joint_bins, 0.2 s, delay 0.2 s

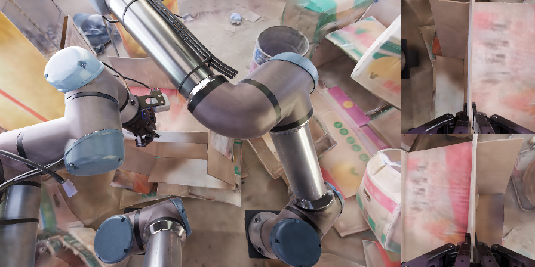R joints -48 -135 -30 -119 98 133, 593 157 480, -28 -7 -96, 96 -2 -27, 5. L joints -72 -54 -125 -87 81 -248, 302 162 456, 10 -15 -98, 99 -5 11, 6. Camera 75 0 941, 43 2 -90, 2 -100 -2

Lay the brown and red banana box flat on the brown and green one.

131 135 115 135 129 131 0 135 138 125 120 128 135 0
